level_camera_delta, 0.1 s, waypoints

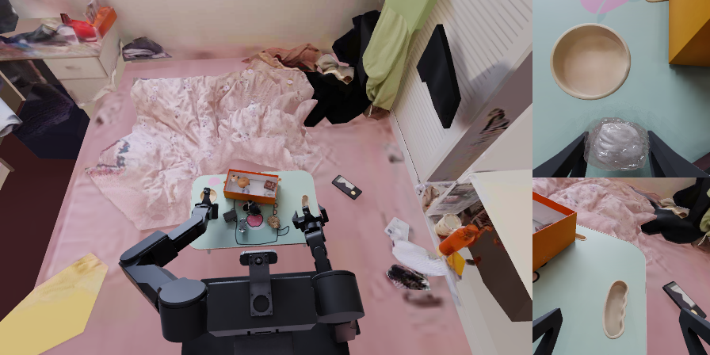R 174 1203 606, -8 34 94, 94 -29 18, 99. L -270 1275 649, 4 81 58, 100 0 -6, 46. Camera 1304, -1 84 54, 100 1 0

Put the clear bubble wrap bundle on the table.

L501512501499500501493
